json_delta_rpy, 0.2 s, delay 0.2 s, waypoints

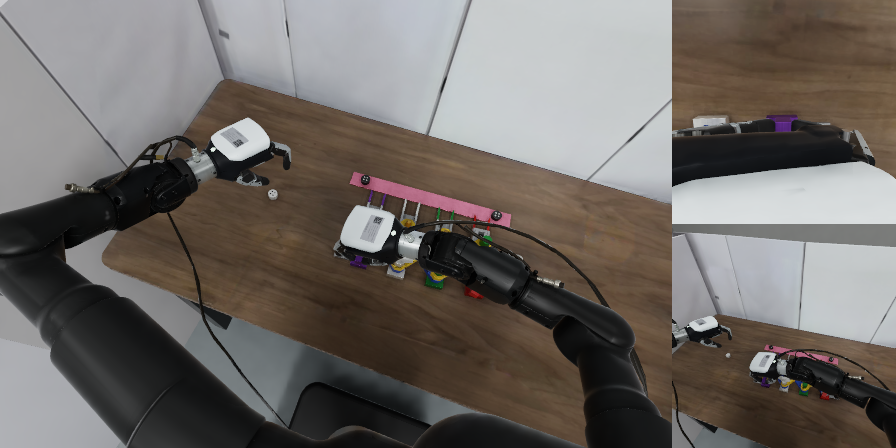R 350 144 53, -18 3 -98, -1 100 3, 13, tips -44 142 165, -41 169 163, -39 122 101, -55 121 97, -76 122 92. L 445 354 132, 13 -34 -93, 74 -60 32, 38, tips 30 128 177, 28 183 175, 27 120 107, 46 120 106, 67 124 106. Camera 56 99 807, 42 13 -90, 31 -95 0

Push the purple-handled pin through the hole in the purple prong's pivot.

{"right": {"position": {"x": -2.6, "y": 1.2, "z": 0.4}, "rotation": {"roll": -0.6, "pitch": -0.4, "yaw": -0.2}, "grip": 0.37, "thumb": {"thumb_x": -0.2, "thumb_y": -0.6, "thumb_z": 0.2}, "index": {"index_x": 0.0, "index_y": 0.1, "index_z": 0.0}}, "left": {"position": {"x": 0.1, "y": -0.3, "z": 0.4}, "rotation": {"roll": 0.6, "pitch": 0.1, "yaw": 0.1}, "grip": 0.47, "thumb": {"thumb_x": -0.2, "thumb_y": 1.1, "thumb_z": -0.3}, "index": {"index_x": -0.2, "index_y": -0.9, "index_z": -0.1}}}
